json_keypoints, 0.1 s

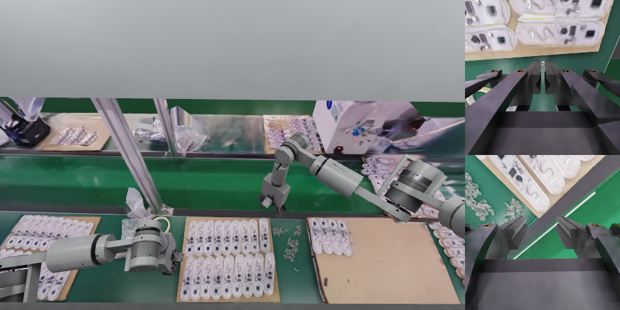R 541 -147 75, 0 1 -100, 69 72 1, 47. L 334 221 48, 1 3 -100, -100 4 -1, 5. Base. Camera 108 0 918, 66 1 -75, 0 -100 -1
{"right": {"points": [540.7, -147.9, 195.3, 517.7, -171.2, 75.2, 563.9, -123.2, 75.5]}, "left": {"points": [333.0, 217.0, 168.1, 321.6, 221.1, 48.0, 346.8, 220.1, 48.2]}, "base": [0.0, 0.0, 0.000]}

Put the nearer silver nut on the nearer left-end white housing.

{"right": {"points": [540.7, -148.0, 195.3, 517.3, -171.6, 75.1, 564.3, -122.8, 75.5]}, "left": {"points": [332.7, 213.8, 168.3, 322.4, 217.9, 48.2, 345.3, 216.9, 48.4]}}
